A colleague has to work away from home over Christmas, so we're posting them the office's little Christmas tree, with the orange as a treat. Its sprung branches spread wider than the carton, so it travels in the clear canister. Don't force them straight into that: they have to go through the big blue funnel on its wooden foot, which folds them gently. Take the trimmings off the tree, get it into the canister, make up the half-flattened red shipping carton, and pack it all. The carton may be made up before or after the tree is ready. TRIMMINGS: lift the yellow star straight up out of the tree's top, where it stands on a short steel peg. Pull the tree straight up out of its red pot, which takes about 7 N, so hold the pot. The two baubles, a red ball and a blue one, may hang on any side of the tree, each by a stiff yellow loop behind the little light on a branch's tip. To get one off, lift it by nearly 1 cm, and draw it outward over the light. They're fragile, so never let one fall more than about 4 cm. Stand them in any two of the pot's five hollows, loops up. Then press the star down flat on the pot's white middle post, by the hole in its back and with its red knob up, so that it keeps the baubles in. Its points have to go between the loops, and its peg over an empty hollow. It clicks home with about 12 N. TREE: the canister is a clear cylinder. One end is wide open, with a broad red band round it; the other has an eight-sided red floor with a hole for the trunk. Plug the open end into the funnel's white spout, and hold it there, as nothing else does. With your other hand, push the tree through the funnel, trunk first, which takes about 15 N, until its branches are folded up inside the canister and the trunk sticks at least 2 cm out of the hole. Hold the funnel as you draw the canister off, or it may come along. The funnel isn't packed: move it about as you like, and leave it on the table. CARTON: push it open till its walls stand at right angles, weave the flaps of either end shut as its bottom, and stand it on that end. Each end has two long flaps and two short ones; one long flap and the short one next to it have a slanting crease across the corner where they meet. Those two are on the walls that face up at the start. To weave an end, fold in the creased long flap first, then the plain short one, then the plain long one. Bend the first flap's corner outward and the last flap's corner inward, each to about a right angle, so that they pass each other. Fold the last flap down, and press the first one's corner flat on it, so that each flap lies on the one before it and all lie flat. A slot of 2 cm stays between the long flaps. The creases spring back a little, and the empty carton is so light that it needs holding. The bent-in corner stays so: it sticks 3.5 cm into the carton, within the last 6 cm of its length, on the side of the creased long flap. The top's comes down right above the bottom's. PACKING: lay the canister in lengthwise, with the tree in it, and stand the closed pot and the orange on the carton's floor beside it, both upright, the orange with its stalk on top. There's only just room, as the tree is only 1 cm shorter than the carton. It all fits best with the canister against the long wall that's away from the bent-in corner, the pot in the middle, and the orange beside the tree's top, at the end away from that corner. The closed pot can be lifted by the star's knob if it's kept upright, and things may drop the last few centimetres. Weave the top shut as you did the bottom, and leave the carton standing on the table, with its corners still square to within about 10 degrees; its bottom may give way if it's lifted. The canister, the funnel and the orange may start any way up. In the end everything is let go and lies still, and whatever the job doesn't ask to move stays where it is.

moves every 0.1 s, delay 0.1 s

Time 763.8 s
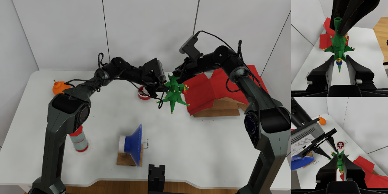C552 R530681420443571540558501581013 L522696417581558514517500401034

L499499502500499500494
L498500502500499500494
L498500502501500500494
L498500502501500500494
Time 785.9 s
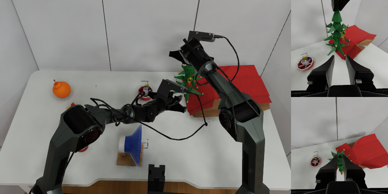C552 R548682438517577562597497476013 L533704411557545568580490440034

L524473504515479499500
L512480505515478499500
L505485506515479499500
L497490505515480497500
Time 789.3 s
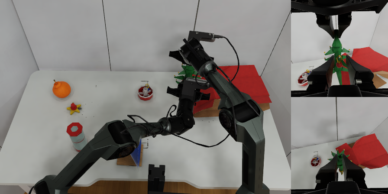C552 R548682438517577562597497476013 L547694424524510597597499476034

L502504502
L502503501
L502503501
L503503501
L503503501
L502503501
L502503501
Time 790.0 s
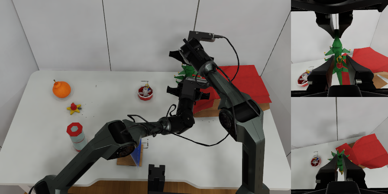C552 R548682438517577562597497476013 L547694425524510597597499476034

L502503501
L502503501
L502503501
L502503501
L502503501
L502503501
L502503501
L501502500
hold
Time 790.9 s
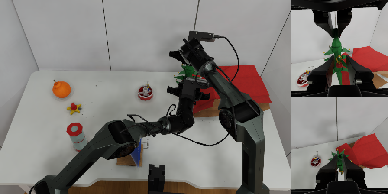C552 R548682438517577562597497476013 L547695425525511596597500475034

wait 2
L499501501
L497500501
L497500501500500500495
L498501500500500501495
L499499500501500500494
L499499499501500500494
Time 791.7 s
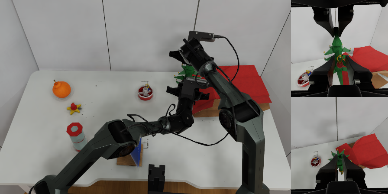C552 R548682438517577562597497476013 L547695425524512596597500475029

L499499499501500500494
L499499500501500500494
L499499500501500500494
L499499500500500500494
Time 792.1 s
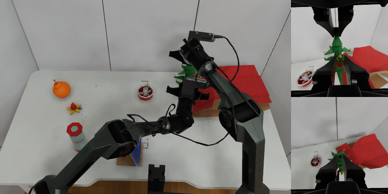C552 R548682438517577562597497476013 L547695425524512596597500475021

L499499499500500500494
L499499499501500500494
L499499499501500500495
L499499499500500500495
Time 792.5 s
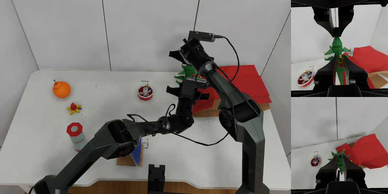C552 R548682438517577562597497476013 L547695425524512596597500475018

L499499500500500500507
hold
hold
hold
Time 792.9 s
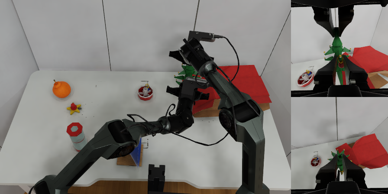C552 R548682438517577562597497476013 L547695425524512596597500475018

hold
L499497499
L499496499
L499494499
L499492500
L499491500
L500491500
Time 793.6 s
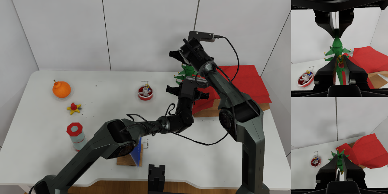C552 R548682438517577562597498476013 L546694425525512596597500475018

L500493500
L500494500
L500493500
L500493500
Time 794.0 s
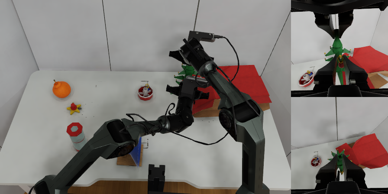C552 R548682438517577562597498476013 L546694425524512596597501475018

L500494500
L500494500
L500494500
L500494500
L500494500
L500495500
L500494500
L500495501
L500495501
L500495500
L500496500
L500496500
L500496500
L500496500
L500496500
L500496501
L500496501
L500497500
L500497500
L500497500
L500498500
hold
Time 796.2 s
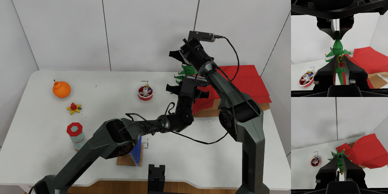C552 R548682438517577562597498476013 L546693426524512596597501476018

hold
L500499498
L500498495
L499499494
L499500492
L499501490
L498502489
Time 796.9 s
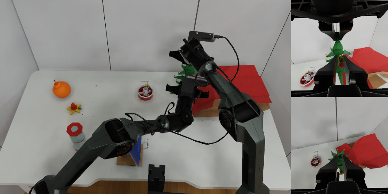C552 R548682438517577562597498476013 L546692424525512596597500475018

L498501487
L498501488
L499501489
L499501490
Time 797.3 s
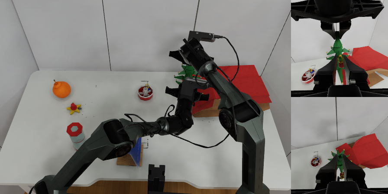C552 R548682438517577562597498476013 L545692421524513596597500475018

L499501490
L499501490
L499500492
L499500495
